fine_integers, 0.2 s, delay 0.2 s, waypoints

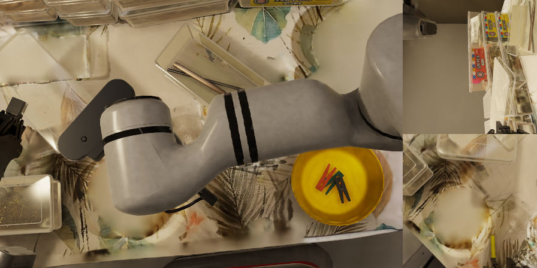R 215 41 82, -1 0 -100, 69 -72 0, 20. L 331 247 140, 88 -48 -3, -3 1 -100, 2. Camera 146 -45 856, 16 8 -98, -11 -99 -10
21481,4080,8186,-29106,-11739,81,1979,33063,24657,13978,-9438,15958,-15507,171

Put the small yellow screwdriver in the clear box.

21564,4051,5805,-29096,-11737,33,2064,33029,24736,13937,-9445,15950,-15508,0
